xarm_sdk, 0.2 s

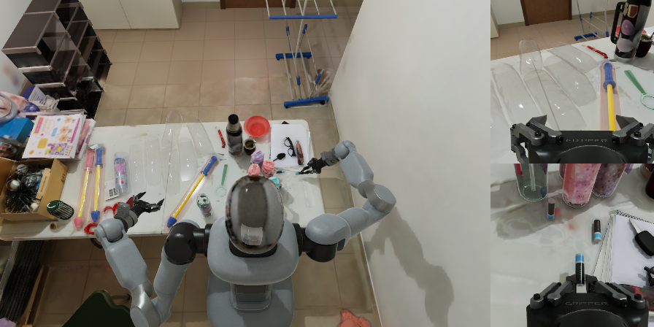R 493 -301 48, 1 58 -81, 97 19 15, 14. L 299 470 197, 76 -29 -58, -36 -93 0, 102. Camera -190 14 1410, 48 1 -88, 0 -100 -1
right.set_servo_cartesian([493.3, -301.1, 47.5, 169.5, -34.3, 107.3])
right.set_gripper_position(117)
left.set_servo_cartesian([298.7, 470.3, 197.3, -179.9, -54.6, -21.1])
left.set_gripper_position(850)

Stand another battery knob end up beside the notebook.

right.set_servo_cartesian([479.8, -290.8, 46.8, 164.9, -28.8, 115.2])
right.set_gripper_position(0)
